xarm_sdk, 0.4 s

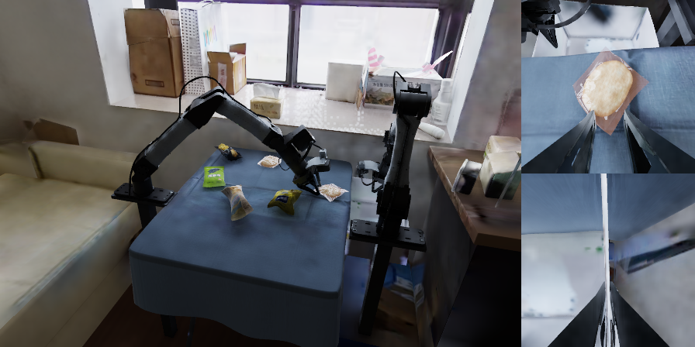R 345 -377 -54, 11 26 -96, 99 1 12, 5. L 180 -173 15, 4 -65 -76, -100 0 -6, 41. Camera -879 -256 671, 84 23 -50, 26 -96 0
right.set_servo_cartesian([344.7, -377.1, -54.4, 173.1, -14.7, 92.2])
right.set_gripper_position(39)
left.set_servo_cartesian([179.9, -172.6, 14.8, -175.8, -40.5, -92.9])
left.set_gripper_position(352)

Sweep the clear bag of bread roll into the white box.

right.set_servo_cartesian([344.7, -377.2, -54.4, 173.1, -14.7, 92.2])
right.set_gripper_position(0)
left.set_servo_cartesian([166.8, -228.3, 2.2, -180.1, -47.3, -86.1])
left.set_gripper_position(345)
